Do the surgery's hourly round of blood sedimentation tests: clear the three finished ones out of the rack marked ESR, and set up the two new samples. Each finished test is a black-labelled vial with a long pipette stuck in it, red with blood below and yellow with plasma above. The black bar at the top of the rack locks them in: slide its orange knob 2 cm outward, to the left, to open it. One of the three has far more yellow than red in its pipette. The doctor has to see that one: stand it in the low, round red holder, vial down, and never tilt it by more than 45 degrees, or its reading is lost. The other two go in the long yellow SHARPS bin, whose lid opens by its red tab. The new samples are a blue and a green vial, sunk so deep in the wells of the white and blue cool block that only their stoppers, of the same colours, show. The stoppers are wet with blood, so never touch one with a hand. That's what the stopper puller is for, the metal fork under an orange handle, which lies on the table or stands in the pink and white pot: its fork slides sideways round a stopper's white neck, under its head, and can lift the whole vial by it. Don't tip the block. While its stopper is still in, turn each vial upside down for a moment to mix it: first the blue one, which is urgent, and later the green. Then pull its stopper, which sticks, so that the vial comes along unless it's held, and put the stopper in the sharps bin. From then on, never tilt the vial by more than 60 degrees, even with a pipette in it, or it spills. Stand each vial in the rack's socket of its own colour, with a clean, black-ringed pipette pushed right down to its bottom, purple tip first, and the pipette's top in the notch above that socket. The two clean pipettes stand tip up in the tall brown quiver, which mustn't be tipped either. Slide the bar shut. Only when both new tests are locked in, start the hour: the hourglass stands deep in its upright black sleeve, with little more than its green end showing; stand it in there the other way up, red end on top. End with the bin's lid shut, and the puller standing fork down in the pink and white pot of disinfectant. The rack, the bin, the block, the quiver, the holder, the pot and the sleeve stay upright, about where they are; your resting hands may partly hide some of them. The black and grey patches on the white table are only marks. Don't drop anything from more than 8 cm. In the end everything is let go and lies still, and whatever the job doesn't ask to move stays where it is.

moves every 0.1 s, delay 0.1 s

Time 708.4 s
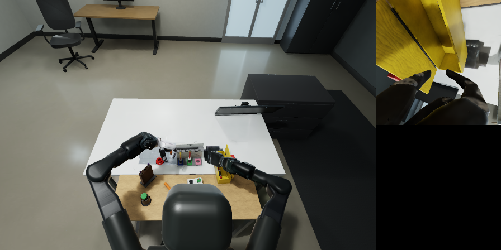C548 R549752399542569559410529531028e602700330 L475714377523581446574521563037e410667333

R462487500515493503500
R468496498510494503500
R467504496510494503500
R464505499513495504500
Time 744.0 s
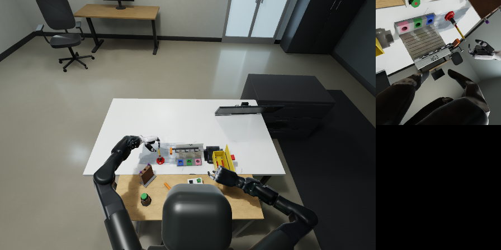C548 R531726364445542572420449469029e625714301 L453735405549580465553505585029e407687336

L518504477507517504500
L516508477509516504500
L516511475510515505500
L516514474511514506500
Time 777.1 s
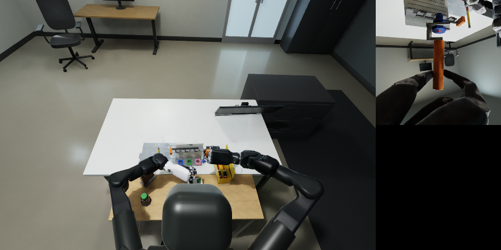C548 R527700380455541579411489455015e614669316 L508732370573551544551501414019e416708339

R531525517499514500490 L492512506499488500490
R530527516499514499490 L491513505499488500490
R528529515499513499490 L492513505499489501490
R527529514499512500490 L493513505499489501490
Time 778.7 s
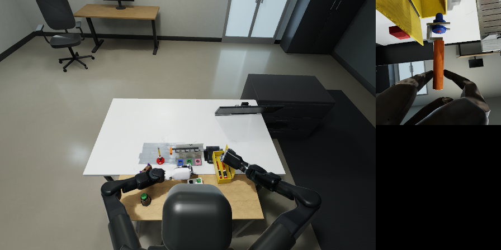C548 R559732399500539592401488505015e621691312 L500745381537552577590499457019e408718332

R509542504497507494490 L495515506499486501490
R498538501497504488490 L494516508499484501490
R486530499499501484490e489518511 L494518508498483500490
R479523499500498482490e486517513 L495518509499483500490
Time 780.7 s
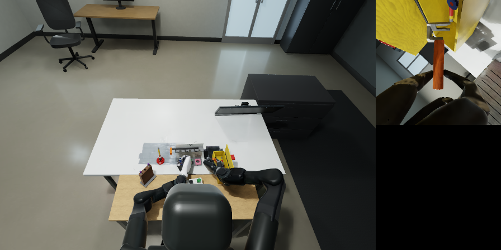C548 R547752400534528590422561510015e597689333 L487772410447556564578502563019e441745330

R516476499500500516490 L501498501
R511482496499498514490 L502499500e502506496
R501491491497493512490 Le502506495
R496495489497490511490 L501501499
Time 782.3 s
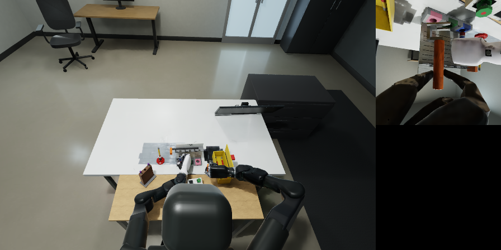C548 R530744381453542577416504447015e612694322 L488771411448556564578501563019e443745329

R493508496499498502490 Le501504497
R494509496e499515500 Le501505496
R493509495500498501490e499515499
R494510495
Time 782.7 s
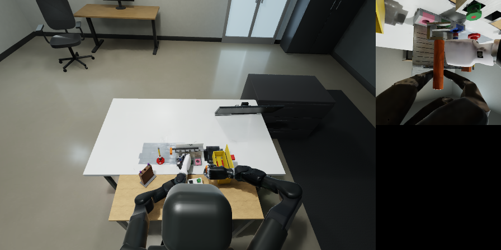C548 R528746380450541576417502445015e612698323 L488771410448556564578501563019e443746329

R495511495499499501490
R495509496
R495508497499498501490
R496506497
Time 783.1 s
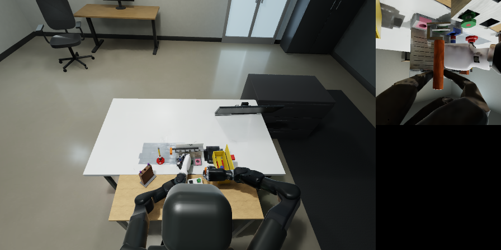C548 R527749379449542575417501444015e611700323 L488771411448556564578501563019e443746329

R497503498
R497502498
R497501499
R497501499
R498501499
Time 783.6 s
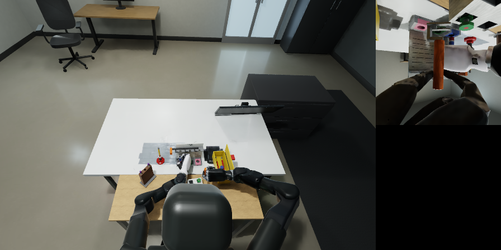C548 R527750379449542575418500443015e611701323 L488771411448556564578501563019e443746328

hold
hold
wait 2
L502502498
L503504497
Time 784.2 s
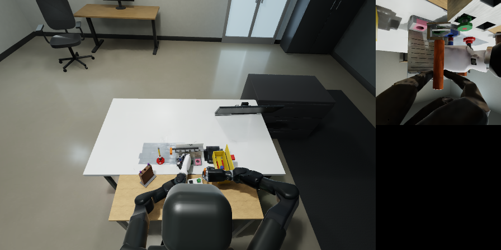C548 R526750378448542575418500443015e611702323 L488771410448556564578501563019e443747328

L502504497
L501502499
L500503500
L500505500
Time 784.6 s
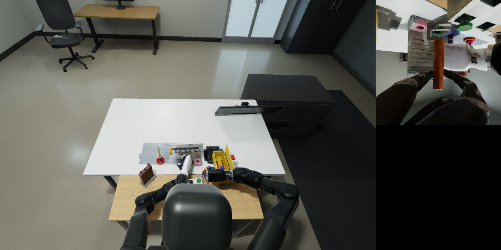C548 R526750378448542575418500443015e611702323 L489772410448556564578501562019e444747328

L500506499
L500506499
L500506500
L500507500
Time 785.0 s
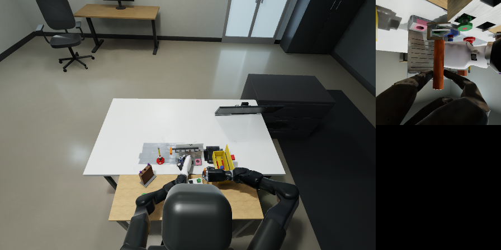C548 R526750378448542575418500443015e611702323 L489774410448556564578501562019e444748327

L500506499
L500503499
hold
hold
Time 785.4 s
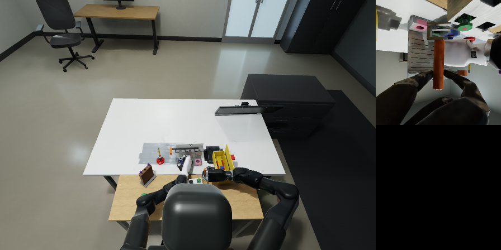C548 R526750378448542575418500443015e611702323 L489775410448556564578501562019e445748327

hold
hold
hold
L500501499500500500522
L500501499500500500522
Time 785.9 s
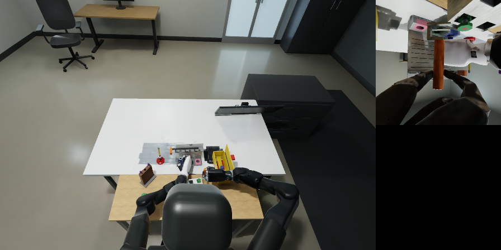C548 R526750378448542575418500443015e611702323 L489775410448556564578501562019e445748327

L500501499500500500511
hold
L500498501
L500498501
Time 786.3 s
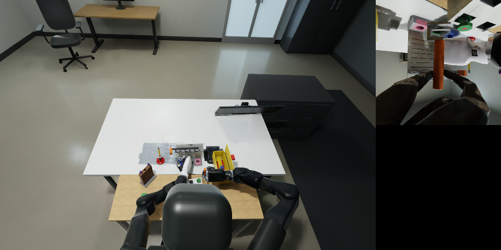C548 R526750378448542575418500443015e611702323 L489776409448556564578501562029e444748327

L500498501
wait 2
L506491492
L511483483499501500500
L507477478499507500508
L497475478500512500508
L480475479500514501505
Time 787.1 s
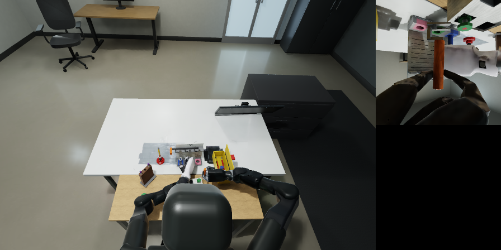C548 R526750378448542575418500443015e611702323 L493766402455557569583499555034e437747326

L473476478499516502500
L471474477500518501500
L471472478500518501500
L469473478500517502500
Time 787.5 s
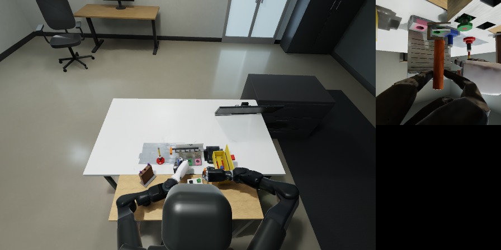C548 R526750378448542575418500443015e611702323 L485758394471557577593499536034e419741325

L470472479500516502500
L469470480500516502500
L470468481501516501500e452455481
L478480490501509501500
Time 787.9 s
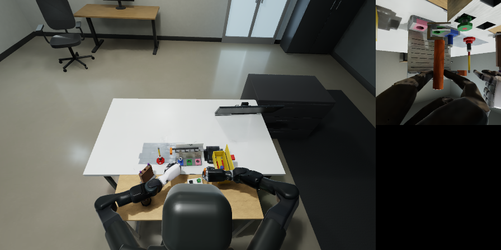C548 R526750378448542575418500443015e611702323 L474746384494558581600500508034e399729320

L487492498
hold
hold
hold
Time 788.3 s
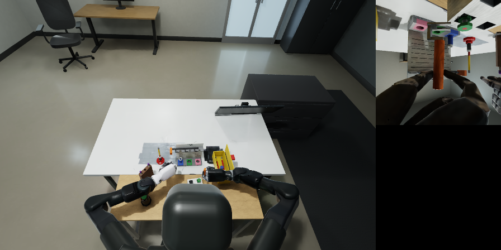C548 R526750378448542575418500443015e611702323 L471744384494557582600501507034e393723317

hold
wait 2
R494502495501499499490
R489505491502497499490
R486504488
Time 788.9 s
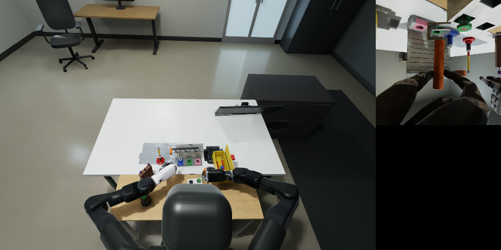C548 R524750377447540574419502441015e610702323 L471744384494557582600501506034e393723317

R486503488499500499490
R487502487
R486501486e499508499
R491502491e500508498
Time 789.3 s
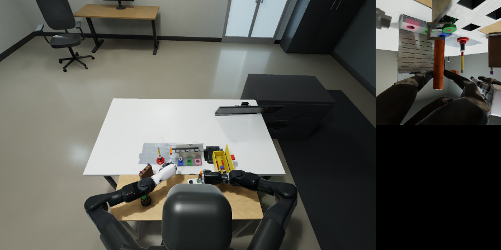C548 R519751373447541574419503441015e610703324 L471744384494557582600501506034e393723317

R497501496
R501495500
R502485502
R502471502
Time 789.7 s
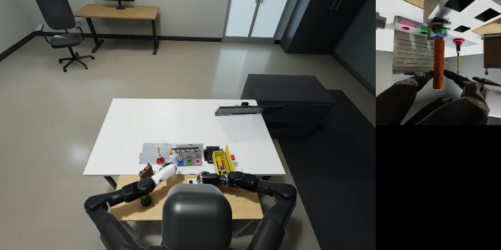C548 R518751371447543573420501440015e610702324 L471744384494557582600501506034e393723317

R501458502
R501451503
R502451504
R503463503498501505490
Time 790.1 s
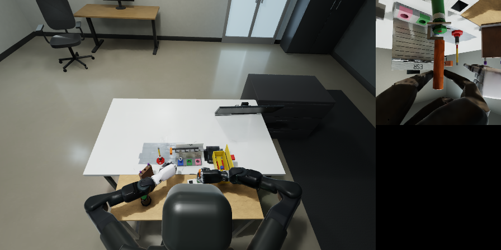C548 R517736371446543572420500440015e611696323 L471744384494557582600501506034e393723317

R504475502494502509490
R504490499490501512490
R504499498488501513490
R503502498486501514490
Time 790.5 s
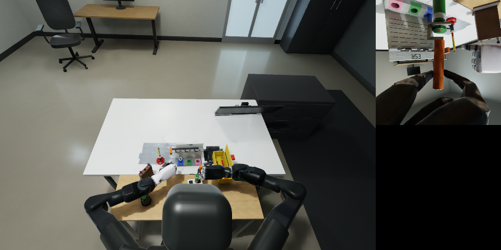C548 R517728370440542568421481441015e613695322 L471744384494557582600501506034e393723318

R502503496486501514490
R502503496486501514490
R501504495485500515490e502527494
R501504496485500515490e501528494
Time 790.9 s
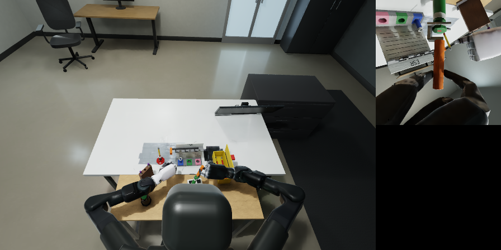C548 R518727369431539561428455447015e614702320 L471744384494557582600501506034e393723318

R501506495485500514490
R501506494485500514490
R500504494485500515490
R500504494485500515490
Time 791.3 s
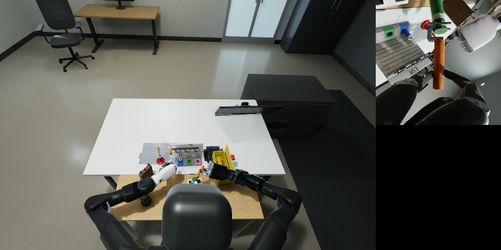C548 R518727367423535554440432458015e614710318 L471744384494557582600501506034e393723318

R500504494485500515490
R500504495485500515490
R500504495485500515490e496532489
R499504494485500514490e496534487
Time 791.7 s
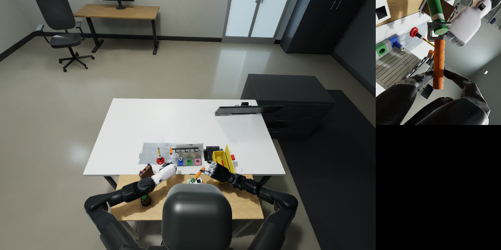C548 R518726366417527548456415472015e612719316 L471744384494557582600501506034e393723318

R500504494485500515490
R499505493485499515490
R498504493485499515490
R498503494485499515490e492531485
